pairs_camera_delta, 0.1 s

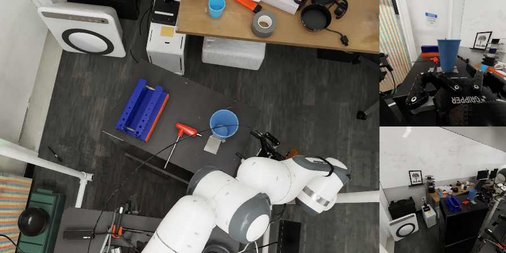R 182 54 1217, -82 -56 13, 57 -79 20, 88. Camera 1257, 0 -23 -97

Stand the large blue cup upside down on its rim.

position x=-36 y=-24 z=+5 rotation rx=+0.2 ry=+0.2 rz=-0.2 grip=-1
